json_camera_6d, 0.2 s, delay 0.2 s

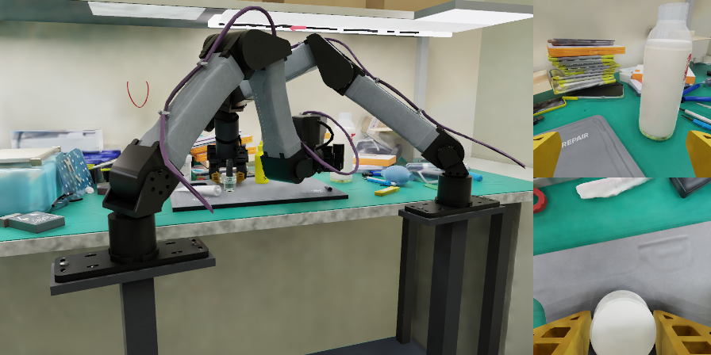R -101 3 1101, -4 76 65, 100 -2 9, 40. L 123 -63 1048, 23 -20 95, 97 5 -23, 87. Camera 238, -1 -98 -19
{"right": {"position": [-0.101, 0.003, 1.101], "rotation": [-0.083, -0.653, 0.753, 0.996, -0.023, 0.090], "gripper": 0.040}, "left": {"position": [0.123, -0.063, 1.048], "rotation": [0.007, -0.979, -0.203, 0.973, 0.054, -0.226], "gripper": 0.087}}

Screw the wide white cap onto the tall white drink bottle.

{"right": {"position": [-0.102, -0.014, 1.098], "rotation": [-0.074, -0.661, 0.747, 0.996, -0.007, 0.093], "gripper": 0.029}, "left": {"position": [0.168, -0.054, 1.090], "rotation": [0.021, -0.983, -0.183, 0.872, 0.107, -0.477], "gripper": 0.092}}
